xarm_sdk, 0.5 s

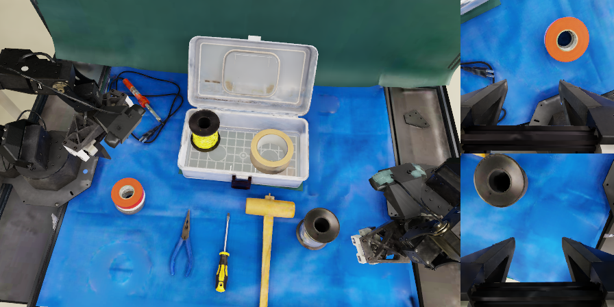R -142 -268 187, 24 8 -97, 34 -94 1, 49. L 11 277 173, -9 -19 -98, -91 42 0, 50. Camera -320 13 849, 44 2 -90, 9 -100 2
right.set_servo_cartesian([-142.3, -267.9, 186.5, 179.3, -14.6, 20.2])
right.set_gripper_position(666)
left.set_servo_cartesian([10.6, 277.3, 172.6, 179.9, -11.9, -115.1])
left.set_gripper_position(672)

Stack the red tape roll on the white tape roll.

finish()
